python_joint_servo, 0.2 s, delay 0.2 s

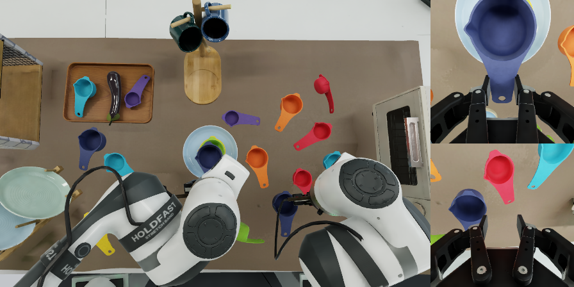R joints 11 -12 10 -136 -6 109 20, 374 -286 129, -19 -21 -96, 11 -98 19, 50. L joints -30 6 -21 -117 11 129 -59, 427 3 127, 13 0 -99, 11 -99 1, 34. Camera 461 -5 753, 11 0 -99, 0 -100 0
right.servo_j([0.200, -0.216, 0.172, -2.379, -0.107, 1.907, 0.345])
right.gripper.move(0.050)
left.servo_j([-0.525, 0.099, -0.360, -2.050, 0.191, 2.245, -1.035])
left.gripper.move(0.034)

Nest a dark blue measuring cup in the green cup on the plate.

right.servo_j([0.201, -0.198, 0.175, -2.366, -0.109, 1.903, 0.350])
left.servo_j([-0.526, 0.155, -0.343, -2.013, 0.228, 2.261, -1.024])
left.gripper.move(0.000)
